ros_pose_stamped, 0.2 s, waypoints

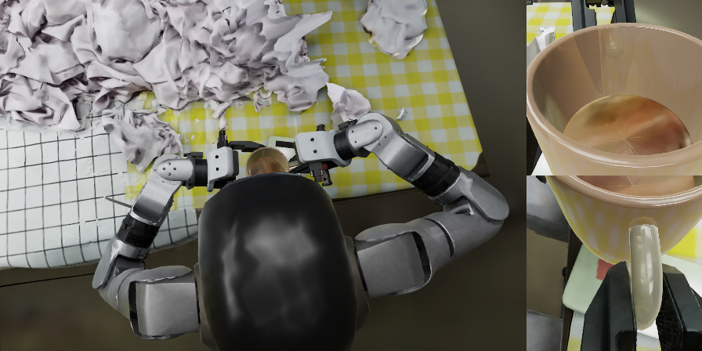R 178 -71 114, -3 74 -67, 100 2 -2, 10. L 174 -19 129, -12 -96 -25, -99 12 1, 82. Camera 47 11 755, 19 -4 -98, -18 -98 0
right_pose: {position: {x: 0.1777, y: -0.0706, z: 0.1143}, orientation: {x: -0.642, y: -0.650, z: -0.276, w: 0.298}}
right_gripper: {position: 0.0098}
left_pose: {position: {x: 0.1741, y: -0.0192, z: 0.1294}, orientation: {x: 0.527, y: -0.591, z: 0.402, w: 0.460}}
left_gripper: {position: 0.0822}

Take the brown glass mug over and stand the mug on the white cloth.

right_pose: {position: {x: 0.1778, y: -0.0707, z: 0.1142}, orientation: {x: -0.642, y: -0.650, z: -0.276, w: 0.298}}
right_gripper: {position: 0.0000}
left_pose: {position: {x: 0.1733, y: -0.0231, z: 0.1256}, orientation: {x: 0.529, y: -0.592, z: 0.400, w: 0.458}}
